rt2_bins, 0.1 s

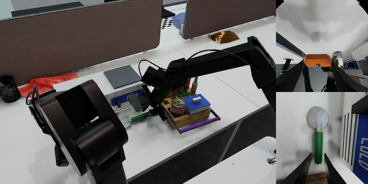R 378 60 29, 23 32 -92, 97 -2 24, 33. L 283 291 78, -3 -55 -83, 100 -9 2, 69. Camera -113 349 631, 68 -35 -65, -45 -89 0

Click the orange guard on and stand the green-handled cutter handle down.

0 129 129 126 128 128 128 157 128 128 128 128 128 128 174
